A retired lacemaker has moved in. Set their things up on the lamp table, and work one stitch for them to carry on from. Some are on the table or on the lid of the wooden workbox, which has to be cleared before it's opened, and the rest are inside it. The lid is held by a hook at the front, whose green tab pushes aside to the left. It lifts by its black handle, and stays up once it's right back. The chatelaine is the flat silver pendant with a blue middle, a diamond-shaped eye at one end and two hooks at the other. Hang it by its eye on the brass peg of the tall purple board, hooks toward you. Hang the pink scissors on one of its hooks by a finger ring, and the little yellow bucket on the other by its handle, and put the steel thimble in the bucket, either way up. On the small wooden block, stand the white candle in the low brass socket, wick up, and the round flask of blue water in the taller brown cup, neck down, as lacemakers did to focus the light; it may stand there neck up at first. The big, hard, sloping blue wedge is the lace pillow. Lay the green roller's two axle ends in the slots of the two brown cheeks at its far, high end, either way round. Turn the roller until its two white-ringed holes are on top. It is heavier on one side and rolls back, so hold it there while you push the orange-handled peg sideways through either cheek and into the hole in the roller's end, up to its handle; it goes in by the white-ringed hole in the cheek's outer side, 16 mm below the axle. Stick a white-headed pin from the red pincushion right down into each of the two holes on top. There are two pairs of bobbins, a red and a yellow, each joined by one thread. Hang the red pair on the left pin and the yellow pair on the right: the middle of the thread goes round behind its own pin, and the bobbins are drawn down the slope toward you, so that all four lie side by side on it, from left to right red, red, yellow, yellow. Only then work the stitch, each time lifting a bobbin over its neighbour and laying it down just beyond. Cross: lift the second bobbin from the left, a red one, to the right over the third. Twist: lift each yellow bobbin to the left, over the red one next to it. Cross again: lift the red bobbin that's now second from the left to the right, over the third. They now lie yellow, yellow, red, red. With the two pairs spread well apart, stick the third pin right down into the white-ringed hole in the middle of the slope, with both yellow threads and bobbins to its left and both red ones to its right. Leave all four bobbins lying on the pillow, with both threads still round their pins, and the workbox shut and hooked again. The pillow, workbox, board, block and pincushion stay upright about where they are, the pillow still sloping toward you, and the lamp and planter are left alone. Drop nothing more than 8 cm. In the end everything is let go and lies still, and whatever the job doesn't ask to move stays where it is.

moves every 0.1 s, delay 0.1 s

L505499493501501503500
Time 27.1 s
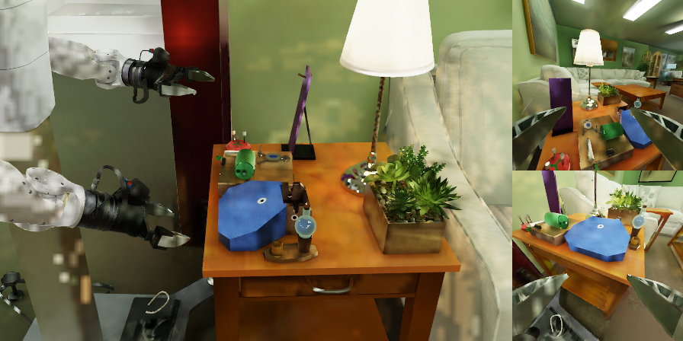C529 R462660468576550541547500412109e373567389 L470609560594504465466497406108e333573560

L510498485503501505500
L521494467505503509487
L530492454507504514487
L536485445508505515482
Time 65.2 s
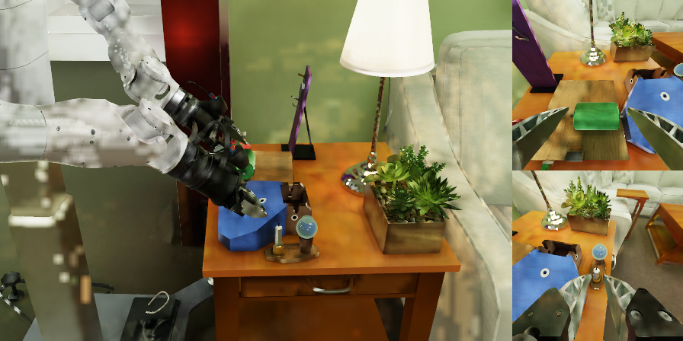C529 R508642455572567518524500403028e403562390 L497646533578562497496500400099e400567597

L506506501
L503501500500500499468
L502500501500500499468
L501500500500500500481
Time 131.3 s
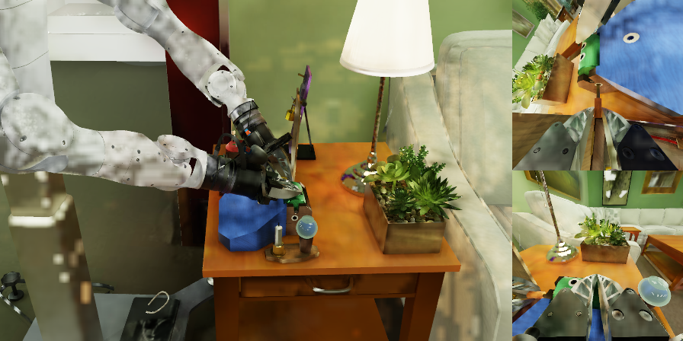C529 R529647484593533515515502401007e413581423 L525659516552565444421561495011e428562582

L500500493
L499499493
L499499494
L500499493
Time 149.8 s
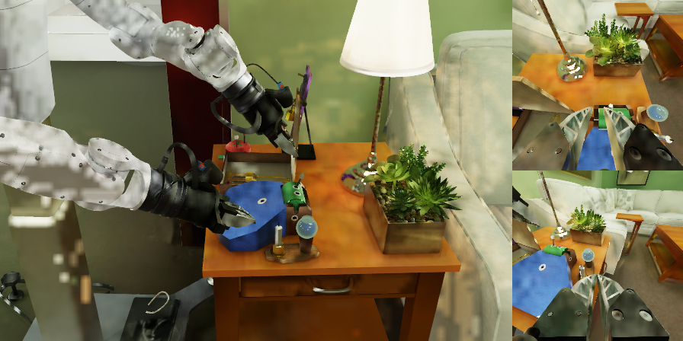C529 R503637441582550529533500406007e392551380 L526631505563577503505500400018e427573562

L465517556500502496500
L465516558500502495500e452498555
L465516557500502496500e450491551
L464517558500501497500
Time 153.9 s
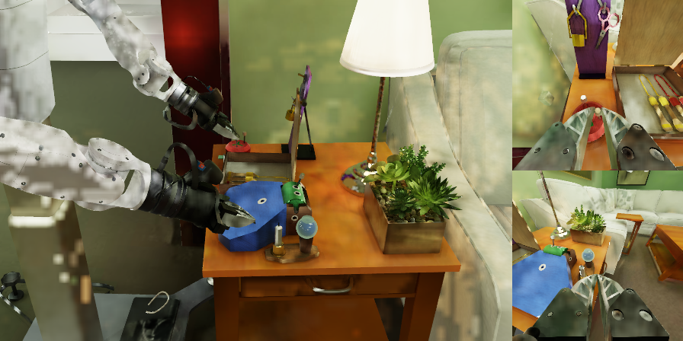C529 R503637441582550529533500406007e392551380 L491656578579562498497500400011e384553610

L500480500
L500476500
L505472482500500502490
L510469464500499503490
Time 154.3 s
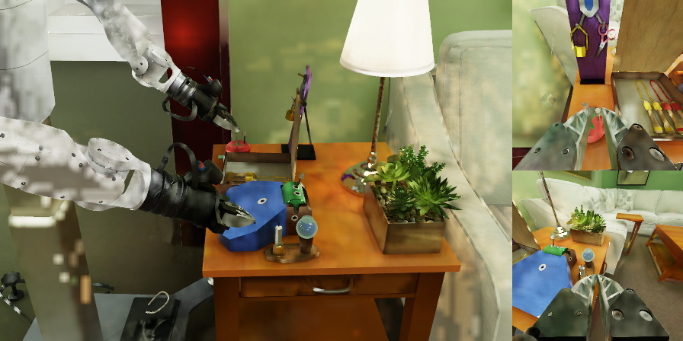C529 R503637441582550529533500406007e392551380 L491649577578563498498501400011e385550611

L518472444499499503490
L521481435499499503490
L523485431498499503490
L523487432498499504490
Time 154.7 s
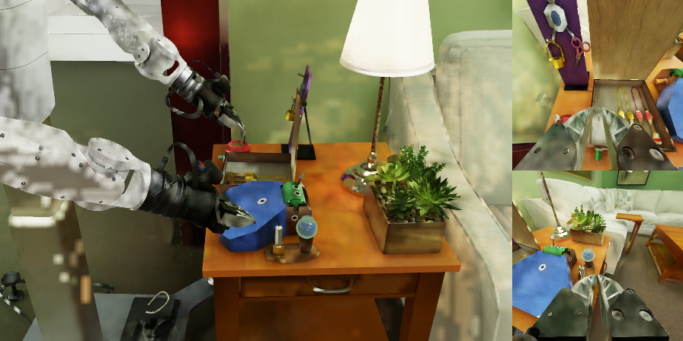C529 R503637441582550529533500406007e392551380 L496641557574568501500502400011e389558606

L525488433498499504490e527549452
L528489435499499504490e530545444
L533489439499498504490
L536489440499498504490
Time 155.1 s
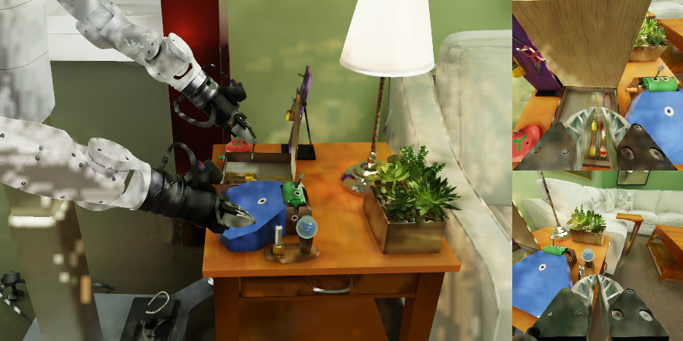C529 R503637441582550529533500406007e392551380 L506638531569573502501501400011e401576587

L538490441500499505490
L539491442500499505490
L540491445500498504490
L537493446500498505490
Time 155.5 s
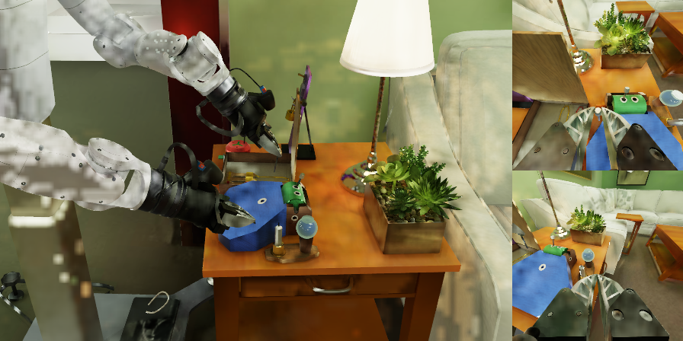C529 R503637441582550529533500406007e392551380 L521635507563577503503501400011e419580562

L531495455500499505490
L527496463500499503490
L517501478e514486467
L509504487501499501490e506492479
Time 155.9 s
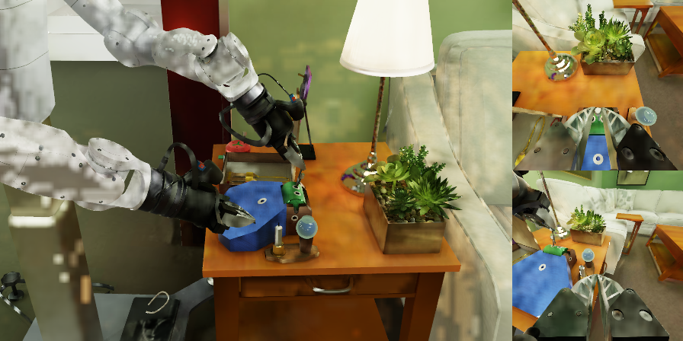C529 R503637441582550529533500406007e392551380 L532633490559581503504501400011e431573543

L502506497
hold
hold
hold
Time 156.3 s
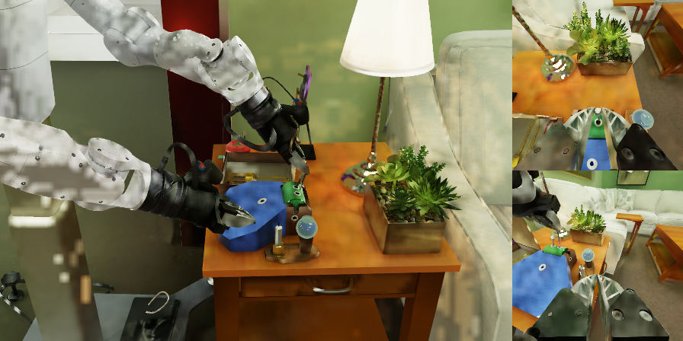C529 R503637441582550529533500406007e392551380 L533634488558581504505502400011e432571538

L500501500
L499502500501500501490
L498504501502501502490
L497505500
L497507500
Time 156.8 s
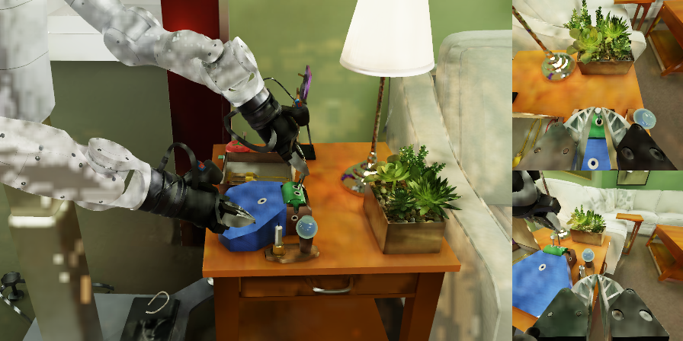C529 R503637441582550529533500406007e392551380 L533635488557582505505503400011e433571537

L497508499
L497507500
L497506500
L497507500
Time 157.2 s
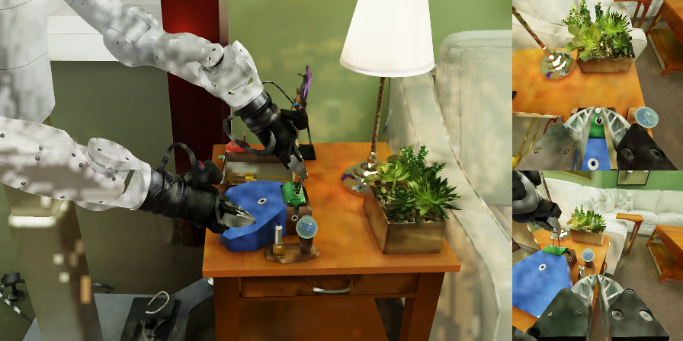C529 R503637441582550529533500406007e392551380 L533637488557582505504503400011e432571537

L497506500
L497507500
L497508500
L497507500
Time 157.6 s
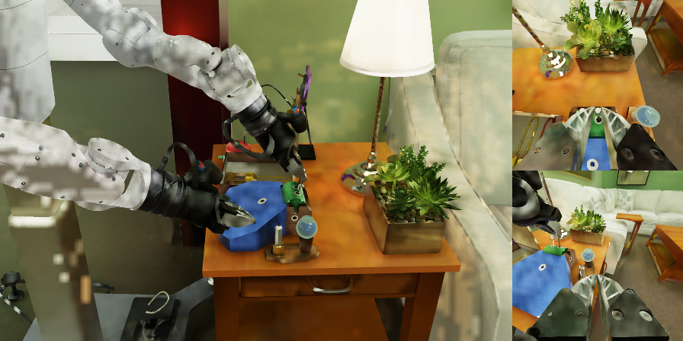C529 R503637441582550529533500406007e392551380 L532639488557582505504503400011e432572537

L497506500
L497507500
L497507500
L497506500
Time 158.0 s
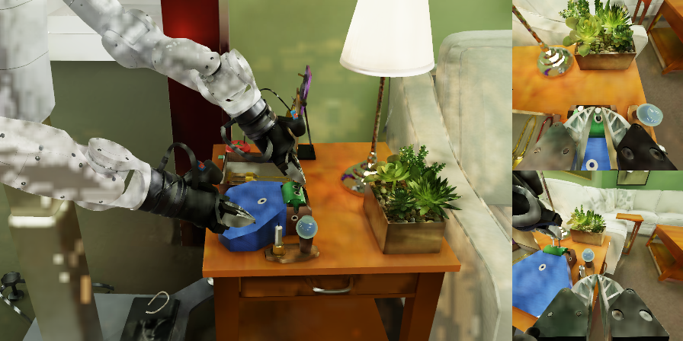C529 R503637441582550529533500406007e392551380 L531641488557582505504503400011e431572537

L498503500
L498503500
L498503500
L498503500
L498503500
L498503500
L498503500
L500500500
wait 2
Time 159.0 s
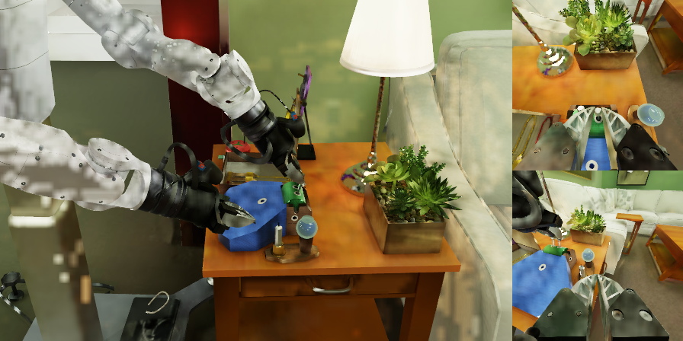C529 R503637441582550529533500406007e392551380 L531641488557582505505503400011e431572537

hold
L500500500500500500514
L500500500500500500508
L500500500500500500505
hold
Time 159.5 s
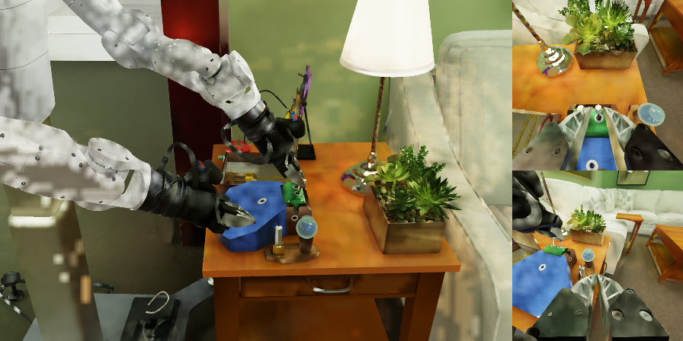C529 R503637441582550529533500406007e392551380 L531642488557582505505503400019e431572537

hold
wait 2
L501492500
L502485500
L501475500
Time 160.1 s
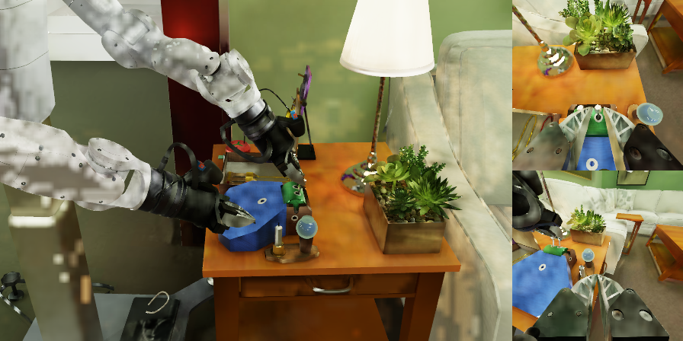C529 R503637441582550529533500406007e392551380 L531640487557582505504503400019e431572537

L501469501
L501474500
L501483501
L500493502
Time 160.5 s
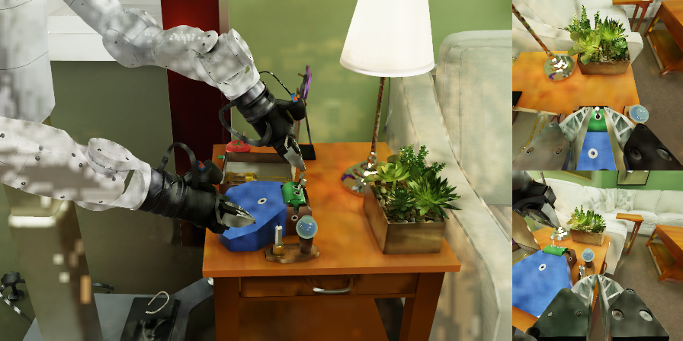C529 R503637441582550529533500406007e392551380 L531631487557582505504503400019e432572538

L500498502
L500500502
L500501503
L501500502
L501500502
hold
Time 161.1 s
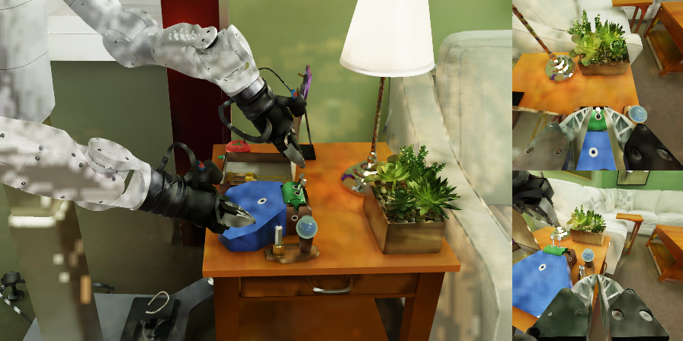C529 R503637441582550529533500406007e392551380 L531629487557582505504503400019e432572538

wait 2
R499499493 L495504509
R498498487499499501500 L489508516500501501500
R496497472499497501500 L476519532499501503508
R496494462499496501500 L468524543499502504508
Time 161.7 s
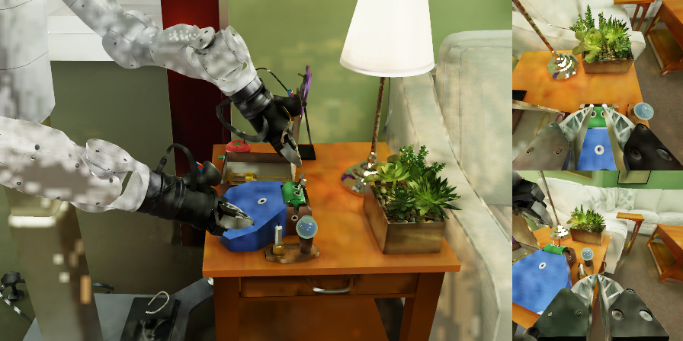C529 R501636438580551531535501406007e391549379 L528631492556583504504503400020e429575544

R497494457498498501500 L462530553500502505511
R498493464498498501500 L461529551499502504507
R499495476 L461529552499502504510
R501496483 L460529552499502505507e469497555
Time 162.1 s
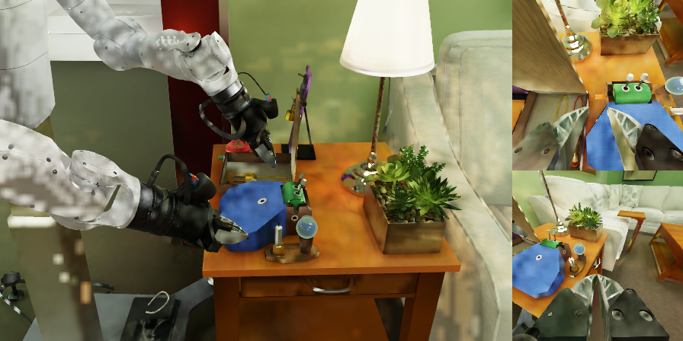C529 R500635425578553534539501408007e388542376 L514642512552586502501502400033e417581563

R500497493 L461528552499502505510e471490554
R501498496 L462528552500502504507
R501499499 L466525544500502504508
L471521538500501503505
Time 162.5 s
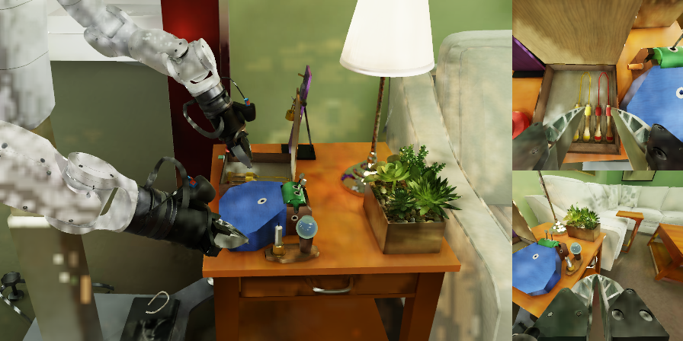C529 R500634422578553533539500408007e387540376 L499653533546589499497500400045e405578582

L481513525
L487509516500500501500
L494504506e499494508
L498502503e502496504
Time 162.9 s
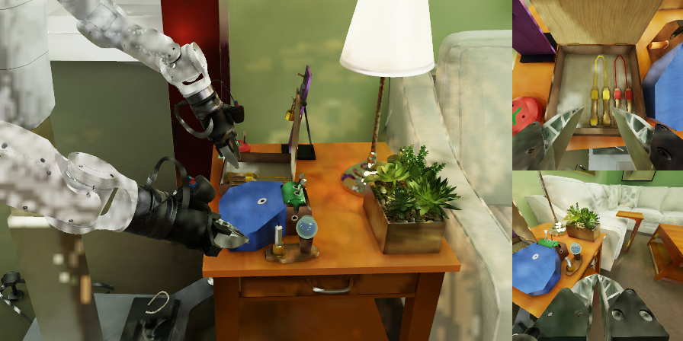C529 R500634422578553533539500408007e387540376 L492658542544590499497500400048e399574590

hold
L500500498
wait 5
L504508497
L507517495500501500500
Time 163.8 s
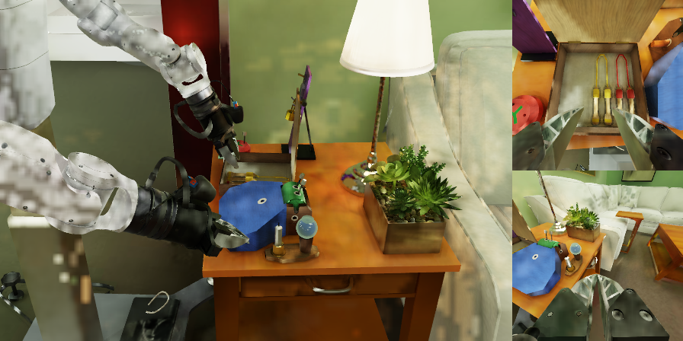C529 R500634422578553533539500408007e387540376 L492659542544590499497500400048e399574591

L507523495500501501496
L508525497
L506518498
L502510499
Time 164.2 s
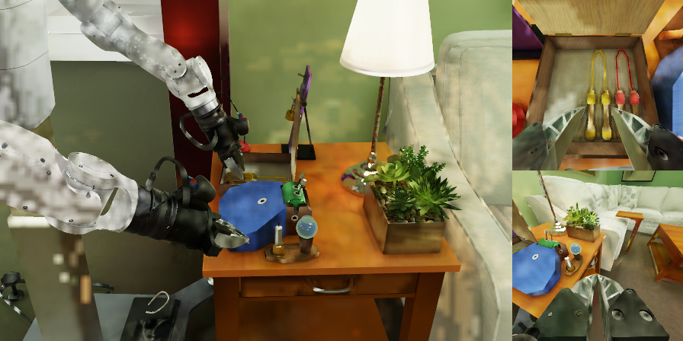C529 R500634422578553533539500408007e387540376 L495667540544590498496500400045e402576587

L501503500500500500471
L500501499500500500471
L500501500500500500483
L500501500500500500495
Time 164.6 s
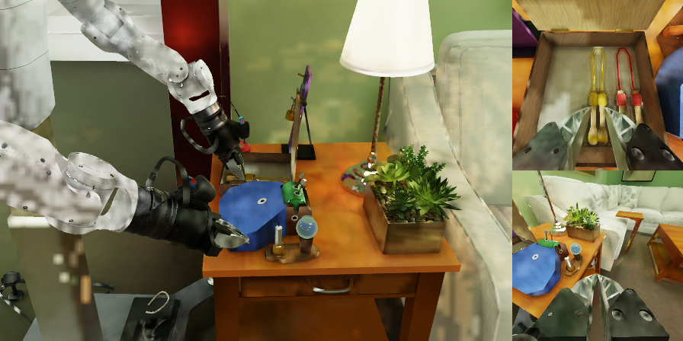C529 R500634422578553533539500408007e387540376 L496668540544590498496500400021e403576586

L500501500500500500495
L500501500500500500495
L499501500500500500505
L499501500
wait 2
L499491500
L499481500
L508461499
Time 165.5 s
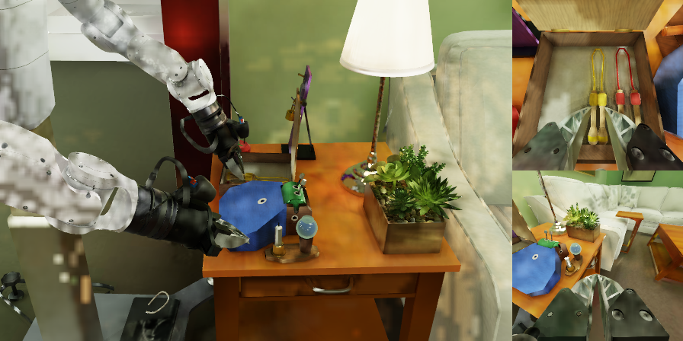C529 R500634422578553533539500408007e387540376 L495666540544590498496500400021e403576587

L514447498
L524434495
L527431494
L529431484500499498500
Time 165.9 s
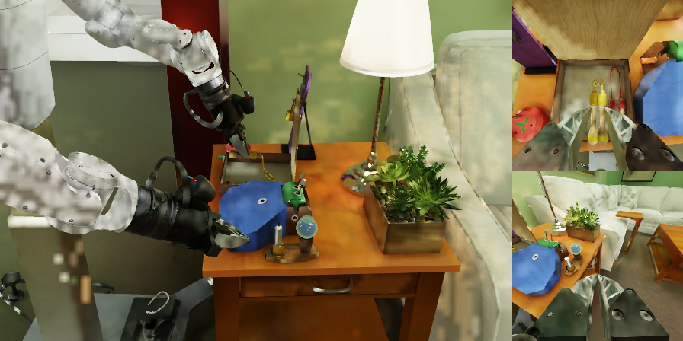C529 R500634422578553533539500408007e387540376 L499647539542591499496500400021e407573588

L528434475e539485489
L526444458499498497500e545484481
L526452453500497497500
L521466439499497499500
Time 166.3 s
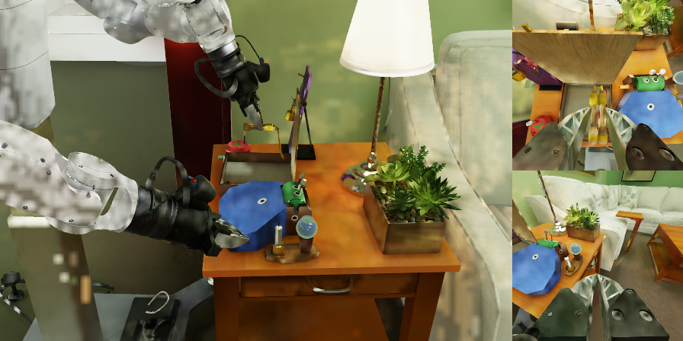C529 R500634422578553533539500408007e387540376 L509625528543590500500500400021e420569581

L522473437499496499500
L522482435499497499500e542475455
L527485440e537472451
L525491449
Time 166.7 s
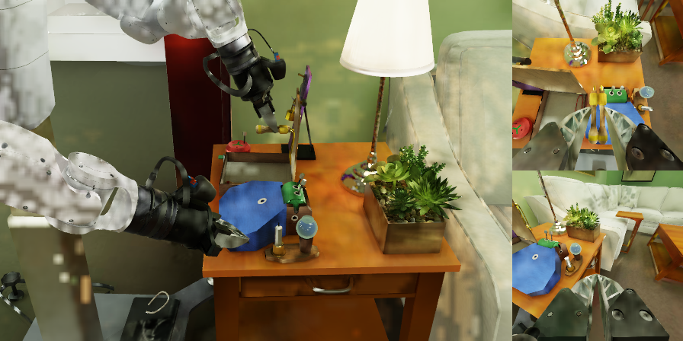C529 R500634422578553533539500408007e387540376 L517616503543590501505499400021e436564563

L523495459
L516498475
L511499484e511482484
L506499494e508486495
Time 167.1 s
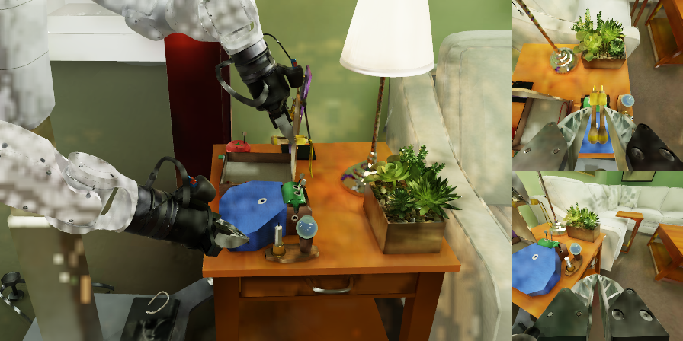C529 R500634422578553533539500408007e387540376 L524615488544590501505499400021e443558548

L504496499
L501497500
hold
hold
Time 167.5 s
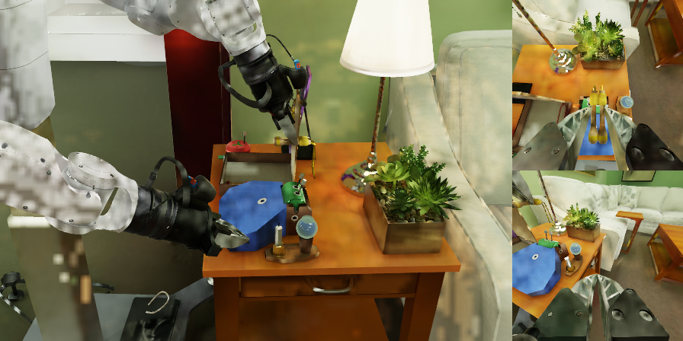C529 R500634422578553533539500408007e387540376 L525615487544590502505499400021e444556548

hold
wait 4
L500508500500499500500
L500516501
L498525501
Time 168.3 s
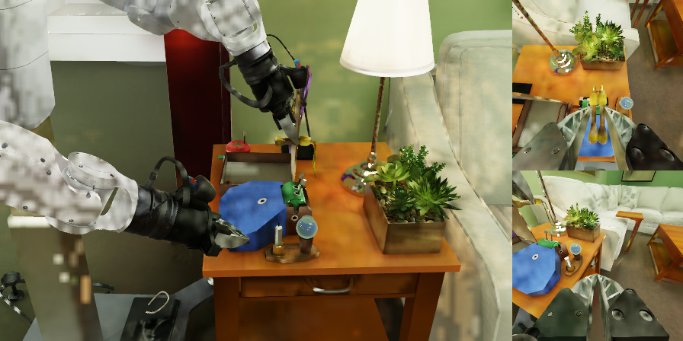C529 R500634422578553533539500408007e387540376 L526616487545589502505499400021e444556548

L496529500
L487523499
L479516498e497505508
L476510498e497504511
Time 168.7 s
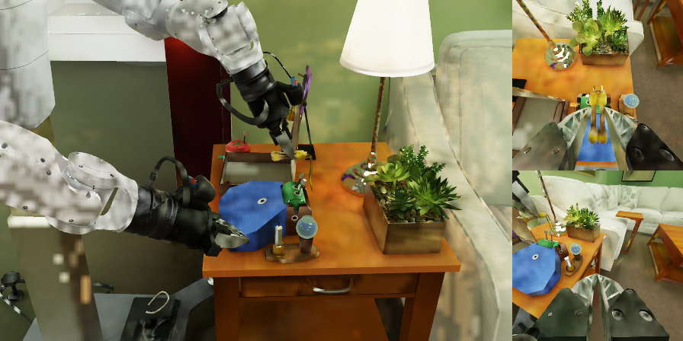C529 R500634422578553533539500408007e387540376 L523625487544590502506499400021e442559548

L476508500
L474508497
L473510497
L475513497500499499500
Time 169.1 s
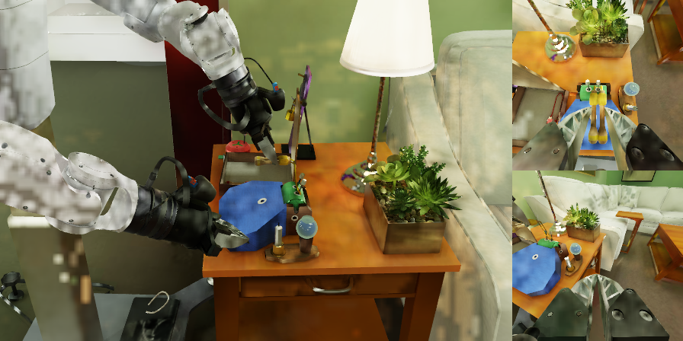C529 R500634422578553533539500408007e387540376 L514627487544590502506499400021e440561553

L477516497e496504507
L477520496501498497500e497503505
L482520497501498495500
L482524493500497493500
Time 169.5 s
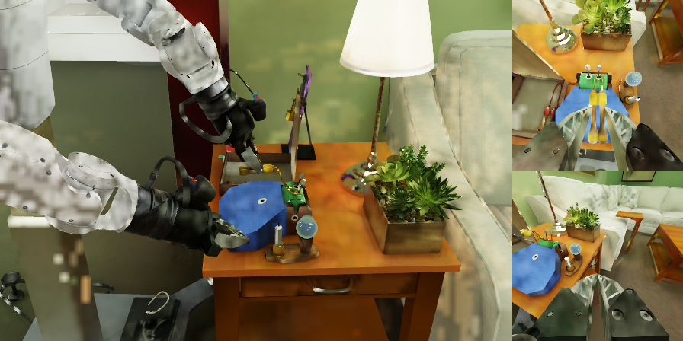C529 R500634422578553533539500408007e387540376 L506633486548588504509499400021e438564554

L484528492500495491500
L484532488500494489500
L486533487500493488500
L489534489500493489500
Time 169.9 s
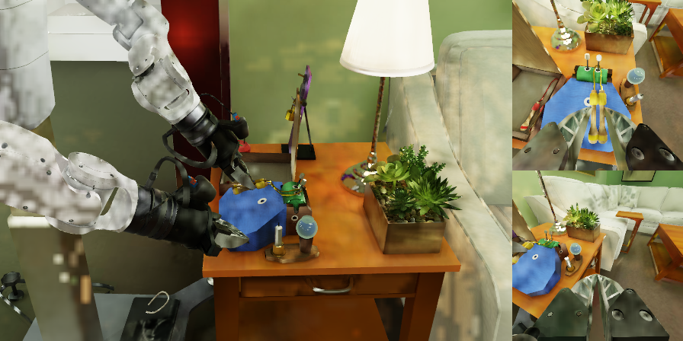C529 R500634422578553533539500408007e387540376 L502642483561579508518496402021e433571551

L493533489499494489500
L497528494500496493500
L497524497500498497500
L500514499
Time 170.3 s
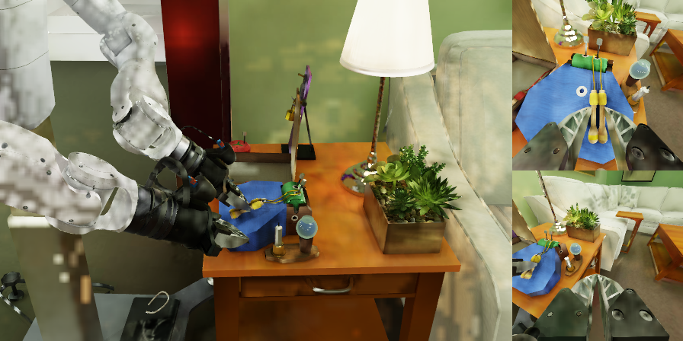C529 R500634422578553533539500408007e387540376 L501653479570570513525492403021e428576543

L498509499
L499503499
L499501498
L499501498
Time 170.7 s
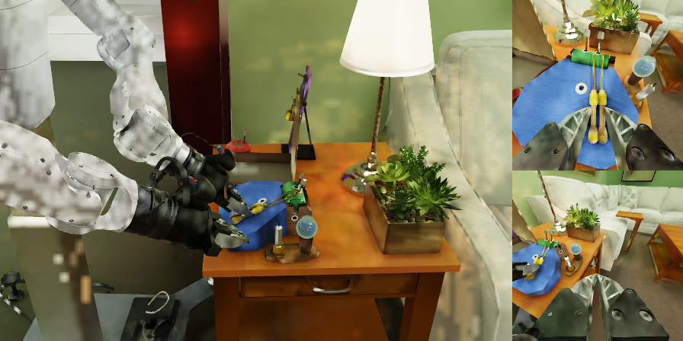C529 R500634422578553533539500408007e387540376 L501656479571570513526492404021e427577541

L499501498
L499501498
L499501499
L499501499
L499501499
L499501499500500500514
L499501499500500500511
L499500500500500500507
hold
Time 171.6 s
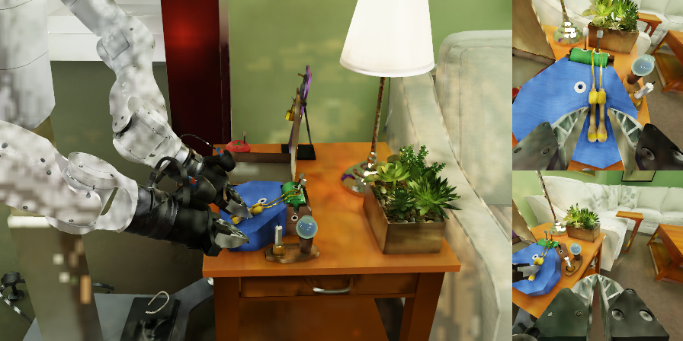C529 R500634422578553533539500408007e387540376 L501656479571570513525492404032e427577541

hold
hold
L498493501
L495487501
L492477498501500494506
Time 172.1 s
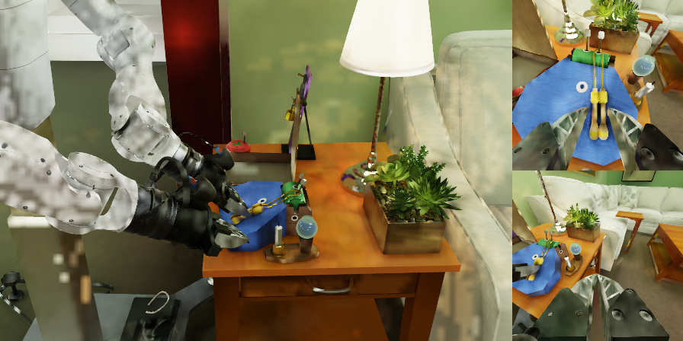C529 R500634422578553533539500408007e387540376 L500655479570570513526492404032e427577541

L489471497503500489506
L488479495502501491506
L491488495501501494500e491507498
L496495498e492506498
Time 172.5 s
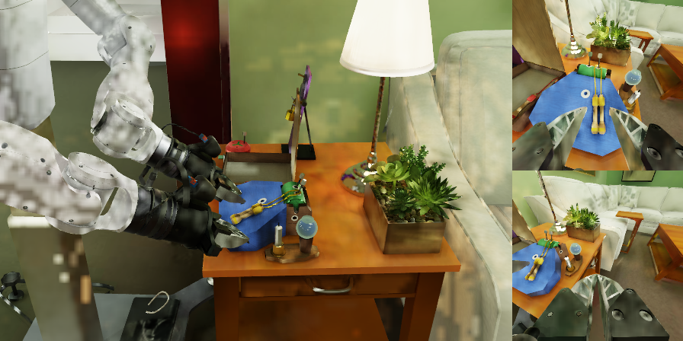C529 R500634422578553533539500408007e387540376 L497646479579560516525492404039e427577542

L496501499
hold
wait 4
L499502507499502502500
L499503516498504504500
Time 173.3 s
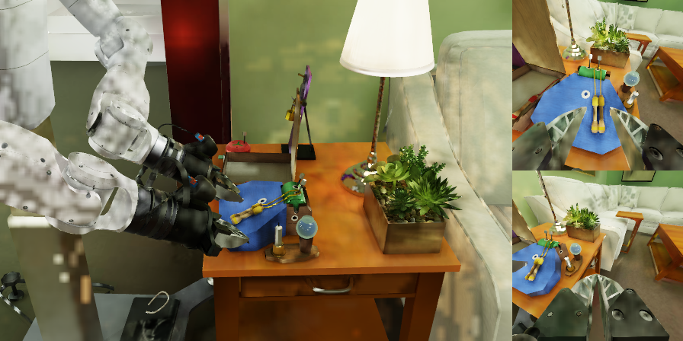C529 R500634422578553533539500408007e387540376 L495645479579559515524492403040e425578545

L500507539495507509500
L500509551492510512500
L501508564491511512505e480482591
L499507563490512513505e472474585
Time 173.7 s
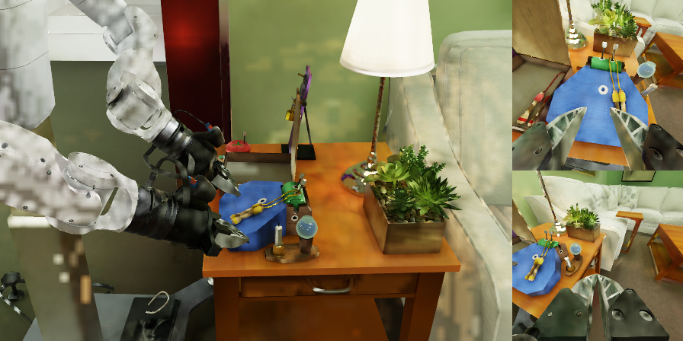C529 R500634422578553533539500408007e387540376 L494650494570571500514486402041e423574567

L497510566490511514505
L500508565491511513500
L501506556493509511500
L504504549495507508500
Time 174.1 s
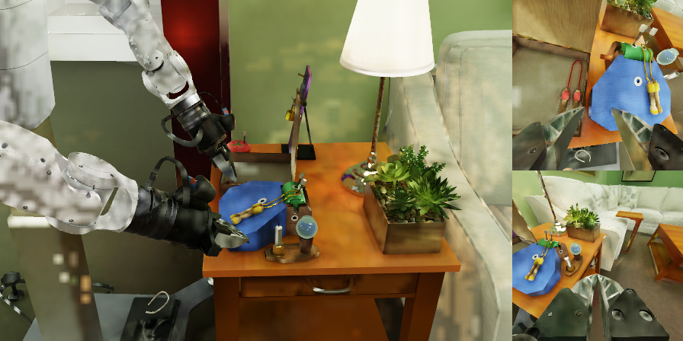C529 R500634422578553533539500408007e387540376 L491654517552582477500473404046e414562595

L504503533497505505500
L504502524499502503500e493494508
L502500509e495500503
L502501506
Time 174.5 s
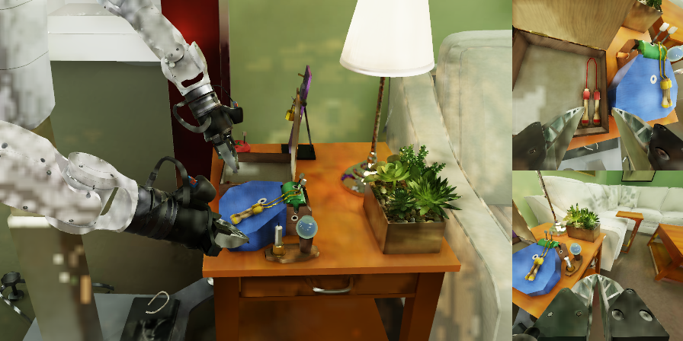C529 R500634422578553533539500408007e387540376 L492655528544584470496468405046e410556601

L500501502
L501500502
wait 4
L503509501
L506518500
L506526497
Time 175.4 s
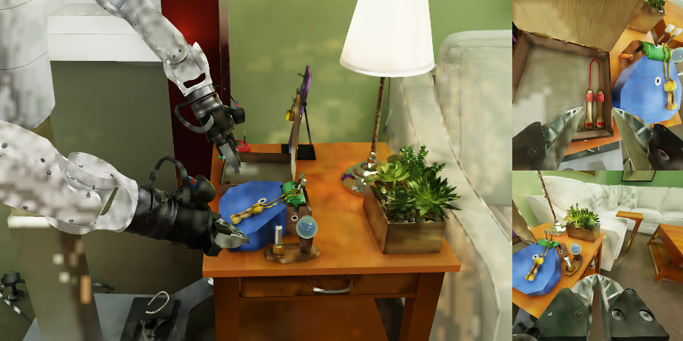C529 R500634422578553533539500408007e387540376 L493657529545584470496469405046e410557601

L506527496
L504519497
L502511498
L500505498500499500494
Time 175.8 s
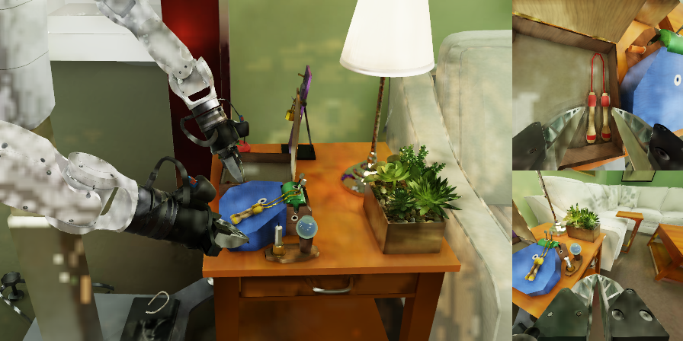C529 R500634422578553533539500408007e387540376 L496665528544584470496469405046e413561596

L499502497500500500494
L498502495500500500489
L499503493501500500492
L499503494502500500489
